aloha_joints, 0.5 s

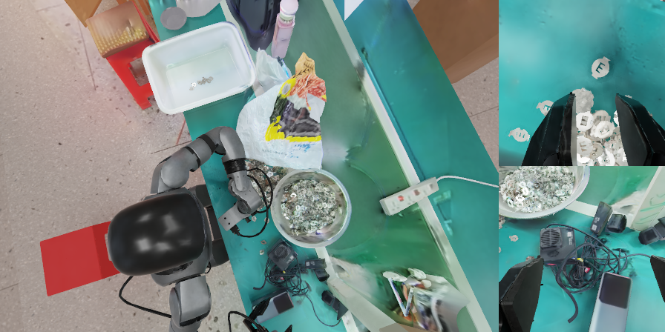R joints 22 -39 -71 -49 27 73 73, 166 -277 212, 74 32 -59, 40 -92 -1, 80. L joints -67 39 -81 -27 12 22 -76, 137 2 51, -25 -14 -96, -37 93 -4, 27. Camera 173 9 875, 5 17 -98, 96 -29 0
[-1.168, 0.674, -1.407, -0.478, 0.216, 0.383, -1.324, 0.34, 0.378, -0.678, -1.245, -0.852, 0.479, 1.267, 1.280, 1.00]

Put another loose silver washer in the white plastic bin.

[-1.268, 0.575, -1.567, -0.365, 0.208, 0.208, -1.303, 0.34, 0.378, -0.678, -1.245, -0.852, 0.479, 1.267, 1.280, 1.00]
